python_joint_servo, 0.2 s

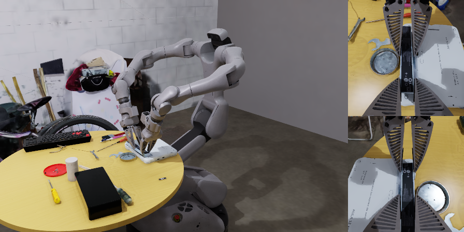R joints -3 -21 -99 -67 41 -26 54, 304 80 54, -5 50 -86, 100 9 0, 32. L joints -1 57 103 -87 -37 21 -56, 296 167 56, 4 -46 -89, -100 -8 0, 31. Base. Camera 959 1580 816, -48 -81 -34, -86 51 0
right.servo_j([-0.058, -0.374, -1.721, -1.172, 0.716, -0.448, 0.937])
right.gripper.move(0.032)
left.servo_j([-0.010, 0.993, 1.798, -1.518, -0.650, 0.365, -0.980])
left.gripper.move(0.031)
base.move(0.000, 0.000, 0.000)

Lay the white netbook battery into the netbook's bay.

right.servo_j([-0.067, -0.367, -1.723, -1.155, 0.711, -0.436, 0.937])
right.gripper.move(0.020)
left.servo_j([0.000, 0.985, 1.800, -1.506, -0.647, 0.356, -0.972])
left.gripper.move(0.026)
